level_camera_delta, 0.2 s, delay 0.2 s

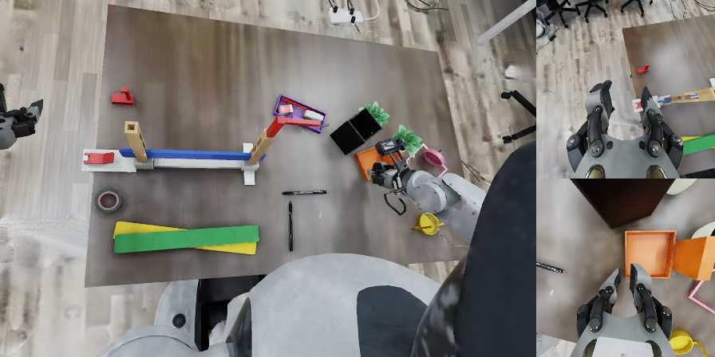R 556 822 267, -19 87 46, 93 0 37, 16. L -300 605 275, 10 56 82, 99 0 -12, 47. Camera 875, 25 94 25, 97 -26 0

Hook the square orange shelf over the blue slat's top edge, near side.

R497506506500500500501 L500500500500500500501
